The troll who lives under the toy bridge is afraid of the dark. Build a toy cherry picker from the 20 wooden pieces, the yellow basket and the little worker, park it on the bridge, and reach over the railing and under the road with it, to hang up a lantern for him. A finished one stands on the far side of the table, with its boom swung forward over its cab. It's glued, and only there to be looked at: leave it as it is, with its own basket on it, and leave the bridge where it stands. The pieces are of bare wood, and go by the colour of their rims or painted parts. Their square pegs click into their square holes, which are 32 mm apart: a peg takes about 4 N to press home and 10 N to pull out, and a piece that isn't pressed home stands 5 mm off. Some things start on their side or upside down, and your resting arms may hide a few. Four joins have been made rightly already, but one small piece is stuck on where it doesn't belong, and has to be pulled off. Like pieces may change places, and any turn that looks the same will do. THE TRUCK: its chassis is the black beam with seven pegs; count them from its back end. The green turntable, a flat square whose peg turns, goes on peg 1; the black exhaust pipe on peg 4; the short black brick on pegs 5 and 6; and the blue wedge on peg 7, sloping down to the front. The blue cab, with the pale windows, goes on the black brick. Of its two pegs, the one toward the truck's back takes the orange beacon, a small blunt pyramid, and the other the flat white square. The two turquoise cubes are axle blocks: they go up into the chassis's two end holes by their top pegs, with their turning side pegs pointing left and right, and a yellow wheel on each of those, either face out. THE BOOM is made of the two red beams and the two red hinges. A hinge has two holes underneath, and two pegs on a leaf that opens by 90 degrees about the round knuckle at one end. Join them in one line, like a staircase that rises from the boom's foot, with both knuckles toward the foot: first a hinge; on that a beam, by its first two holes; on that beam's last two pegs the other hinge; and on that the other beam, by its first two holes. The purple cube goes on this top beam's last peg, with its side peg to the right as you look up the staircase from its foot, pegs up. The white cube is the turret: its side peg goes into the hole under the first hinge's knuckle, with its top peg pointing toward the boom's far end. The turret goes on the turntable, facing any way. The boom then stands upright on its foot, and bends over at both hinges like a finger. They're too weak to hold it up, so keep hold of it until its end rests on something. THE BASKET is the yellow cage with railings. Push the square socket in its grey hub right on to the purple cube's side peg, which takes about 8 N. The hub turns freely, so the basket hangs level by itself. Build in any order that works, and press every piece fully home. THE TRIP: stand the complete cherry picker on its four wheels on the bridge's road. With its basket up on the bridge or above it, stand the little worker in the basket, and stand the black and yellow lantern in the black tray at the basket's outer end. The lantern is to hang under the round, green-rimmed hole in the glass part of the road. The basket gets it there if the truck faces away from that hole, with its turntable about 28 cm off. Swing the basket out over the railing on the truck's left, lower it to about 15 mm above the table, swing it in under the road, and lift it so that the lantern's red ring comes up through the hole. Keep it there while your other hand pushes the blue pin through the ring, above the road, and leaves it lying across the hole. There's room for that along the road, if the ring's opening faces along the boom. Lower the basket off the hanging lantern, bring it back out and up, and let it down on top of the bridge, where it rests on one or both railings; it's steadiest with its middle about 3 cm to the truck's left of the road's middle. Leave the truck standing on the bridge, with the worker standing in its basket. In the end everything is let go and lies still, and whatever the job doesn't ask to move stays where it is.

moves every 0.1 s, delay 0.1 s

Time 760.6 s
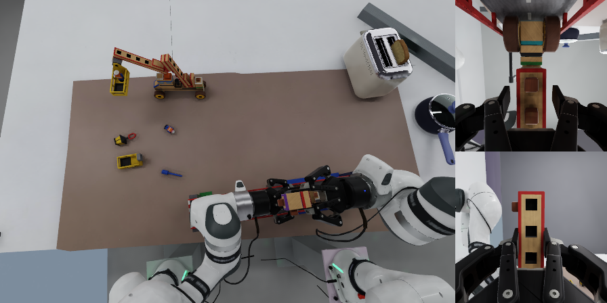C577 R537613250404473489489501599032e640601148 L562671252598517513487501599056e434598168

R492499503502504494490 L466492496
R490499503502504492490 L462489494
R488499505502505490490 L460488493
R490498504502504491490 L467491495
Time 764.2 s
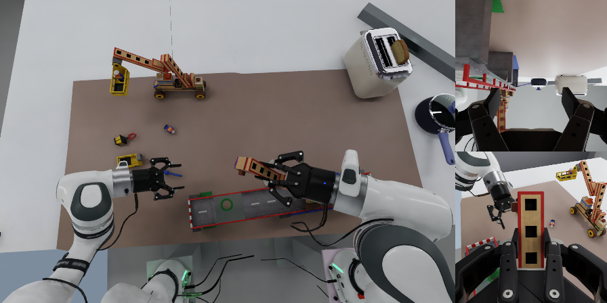C577 R520630269413539530532499595032e627604144 L462688271586548515482502598077e417601155

R489498515497502495490 L457520522500502507500
R489499517496503494490 L453521523500502507500
R489498515497502495490 L460518521500502507500
R489499515497502495490 L458519521500502507500
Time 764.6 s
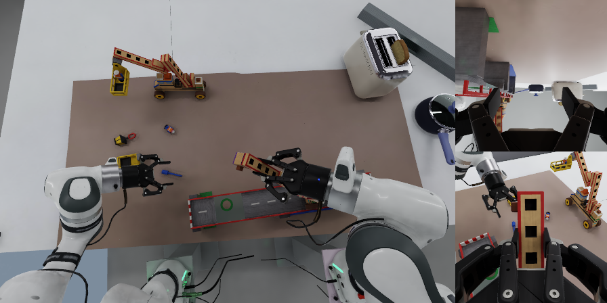C577 R519632272417546533536498593032e625603146 L451692275584552515481502598077e420599162

R489499515496502495490 L457520522500502507500
R490499517496503495490 L452522522500502508500
R490498515496502496490 L458520520500503507500
R490498515496502496490 L457521520500503507500
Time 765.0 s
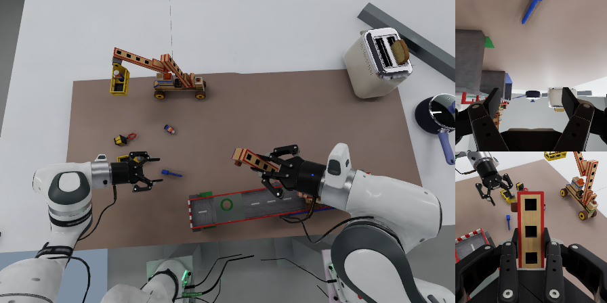C577 R518634275422552535540498592032e623603148 L440695278582556516480501598077e423599170

R490499515496502495490 L456521521500503507500
R490500516495503495490 L451523522500503508500
R490498514496502496490 L459520521500503507500
R491498515496502496490 L458521521500503507500
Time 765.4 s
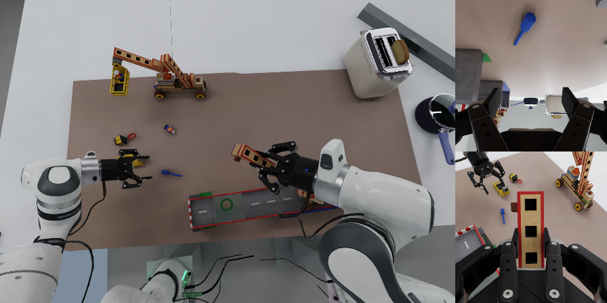C577 R518637277427557537544498590032e621603150 L430699281579559516480501598077e425599177

R492498515495502496490 L457521523500503507500
R492499516495503495490 L453522524500502507500
R492498514495502497490 L461519522500502505500
R492498514495502496490 L460520523500502505500
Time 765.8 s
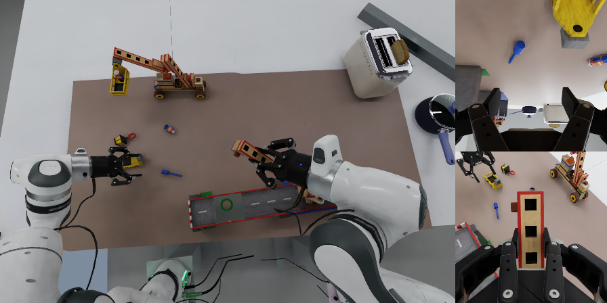C577 R518639281433563539548497587032e618603153 L417703284575565514480502598077e428602188

R493499514494502496490 L459521525501502505500
R493500515494502495490 L456522528501502505500
R494502517492503493490 L459521527502502504500
R495504519491504492490 L463521527502502504500e496526548
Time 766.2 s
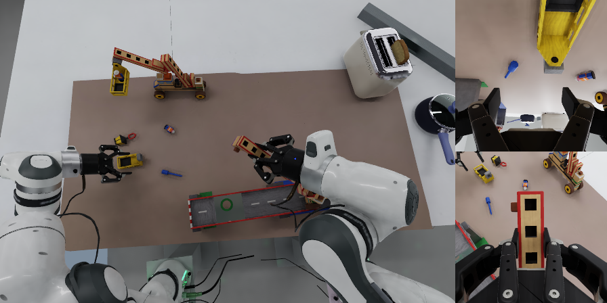C577 R519642285440569540553497585032e615603156 L405707286571569513479502598077e428605197

R497505520490505491490 L476518524502503502500
R498505521490506492490 L488514521502503501500
R500505520489506492490 L496510518503503499500
R501504519489506492490 L499508516503502499500
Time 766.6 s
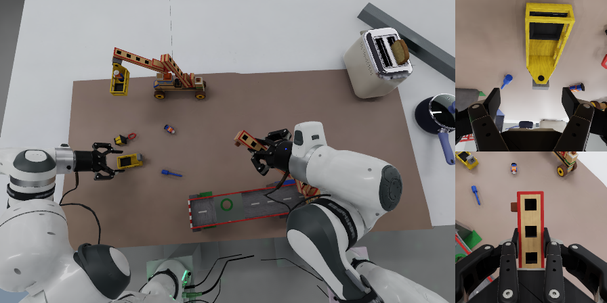C577 R520648290451578540559496580032e612603162 L398710288568572512480503598077e428608204

R503503518488506492490 L500507515503502499500
R504503517488506493490 L499507515503502499500
R502496512491504496490 L499508513502502499500
R502494510491504497490 L498509509
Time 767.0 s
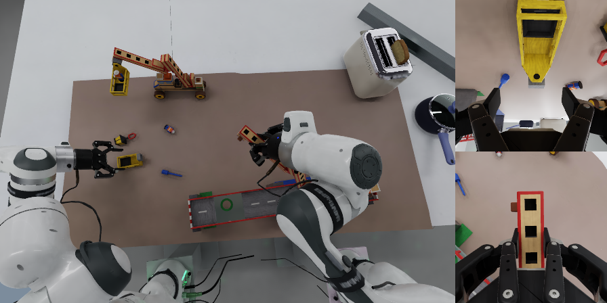C577 R522654295464586536565496576032e609603170 L398709291569571513481501598077e428609206

R502492508492504497490 L498508505
R503492508492504497490 L499505502
R501489505494502499490
R501487504495502499490 L501497499
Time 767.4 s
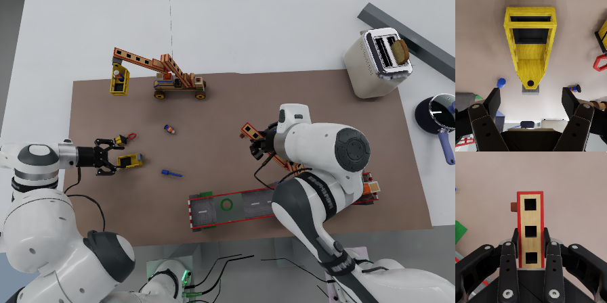C577 R524658298470590532569497573032e606604175 L397713293569571512482501598077e428612210

R501486503495502499490 L501495498
R502486503495503498490 L501495498
R503486504495503498490 L502496498
R503486504496503498490 L502496498
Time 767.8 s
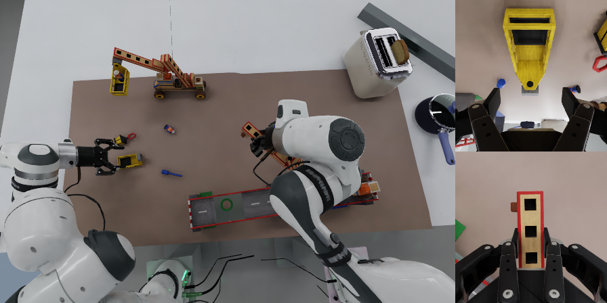C577 R525660300473592529570498571032e605604178 L397713293569571512482501598077e428612210

R502486503497503498490 L502496498
R501484502498502499490 L502496498
R500483501 L502496498
R499482501 L502497498
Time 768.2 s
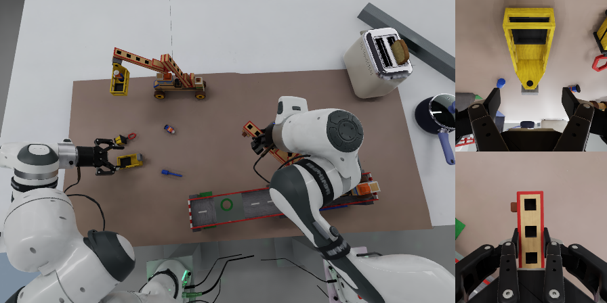C577 R526661301474593527571500570032e604605180 L397712293569571512482501598077e428612210

R499482500 L502499497
R499482501 L502500497
R499483501 L501501497
R499487503 L501501498
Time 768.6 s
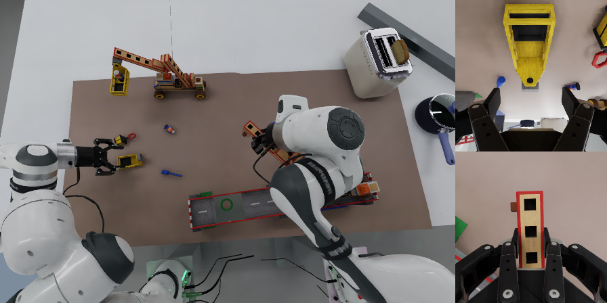C577 R526659300474593525572501569032e604605180 L398711293570571513482500598077e428611209

R500492503
R502497504
R503500504
R503501504
